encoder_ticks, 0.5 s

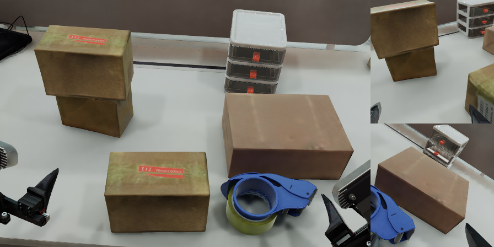R joints 16 17 17 -13 -1 -35, 239 -233 179, 93 27 -25, 37 -76 53, 78. L joints 1 15 10 -3 18 9, 249 250 169, 94 -30 -17, -32 -94 -9, 81. Camera -117 10 623, 73 1 -69, 5 -100 3
2230,2243,2238,1900,2039,1653,78,2054,2220,2160,2016,2249,2149,81

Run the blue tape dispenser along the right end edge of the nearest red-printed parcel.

2363,2400,2344,1821,2173,1465,63,2005,2333,2238,1975,2270,2208,73
